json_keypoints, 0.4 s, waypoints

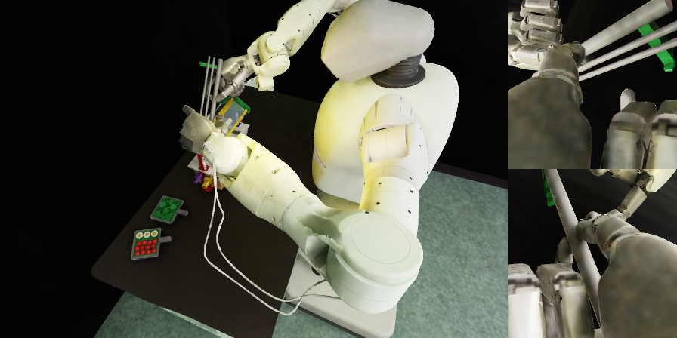R 475 119 415, 13 91 -40, -90 27 34, 11, tips -28 -87 194, -25 -102 194, -15 -76 100, 4 -80 92, 22 -87 79. L 468 189 402, 28 -83 -48, 96 22 17, 58, tips -41 72 198, -39 140 198, -12 79 98, 5 80 91, 24 86 80. Camera 148 690 863, 22 -61 -76, -94 -34 0
{"right": {"points": [459.8, 10.1, 462.8, 488.7, 114.8, 409.5, 460.9, 123.3, 420.1], "thumb": [-28.1, -87.2, 194.4], "index": [-25.1, -101.8, 194.5], "middle": [-15.5, -75.8, 99.6], "ring": [3.8, -80.2, 92.2], "little": [22.1, -87.1, 79.2]}, "left": {"points": [434.5, 289.4, 459.3, 505.3, 198.1, 408.4, 430.3, 180.6, 395.4], "thumb": [-40.8, 72.0, 198.4], "index": [-39.1, 140.0, 197.6], "middle": [-12.2, 79.2, 97.7], "ring": [5.3, 80.2, 91.3], "little": [24.5, 85.7, 80.5]}}

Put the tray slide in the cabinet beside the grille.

{"right": {"points": [460.0, 10.0, 462.9, 483.9, 116.2, 411.5, 465.9, 121.7, 418.3], "thumb": [-28.1, -87.1, 194.5], "index": [-25.1, -102.0, 194.6], "little": [22.0, -87.3, 79.1]}, "left": {"points": [431.5, 299.6, 461.4, 503.3, 208.7, 410.5, 426.5, 190.5, 397.6], "thumb": [-40.4, 72.8, 198.3], "middle": [-12.3, 79.3, 97.6], "ring": [5.3, 80.3, 91.1]}}
